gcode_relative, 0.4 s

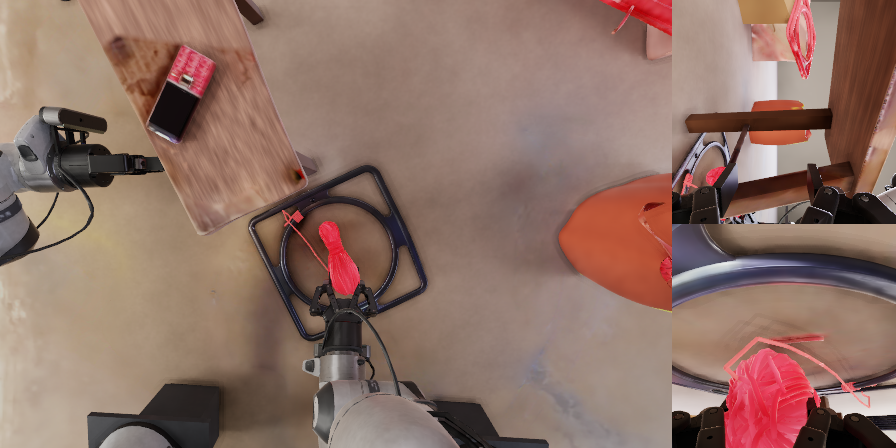R 329 -52 45, 79 4 -61, -4 100 1, 53. L 545 263 189, 8 -100 0, 0 0 100, 61. Camera 541 -42 828, -13 2 -99, 5 -100 -2

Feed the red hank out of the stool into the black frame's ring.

T1 G91 G1 X0.1 Y0.0 Z-0.3 A0.0 B0.2 C0.2 S13.7
T2 G91 G1 X0.0 Y0.0 Z0.0 A0.0 B0.0 C0.0 S59.8
